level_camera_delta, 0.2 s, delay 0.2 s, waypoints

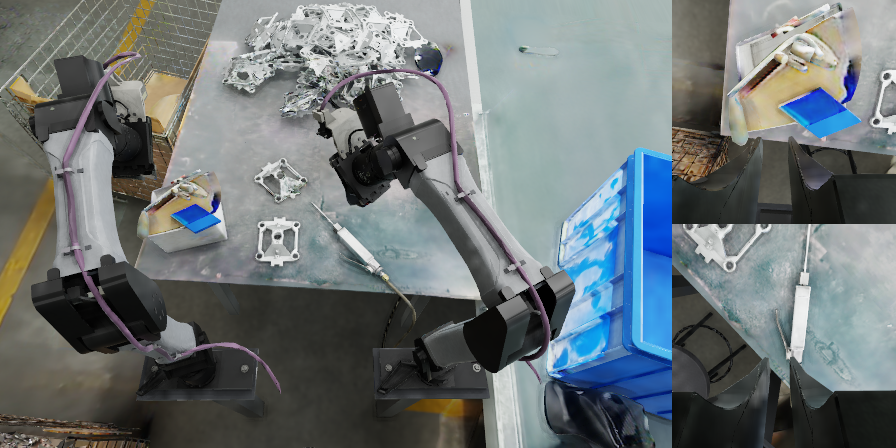R 45 640 417, -43 83 35, 70 6 72, 14. L -336 630 457, -5 87 50, 100 0 9, 18. Camera 876, 2 87 49, 100 -2 0

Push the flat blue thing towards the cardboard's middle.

R438525494502471504501 L488518510504499500499
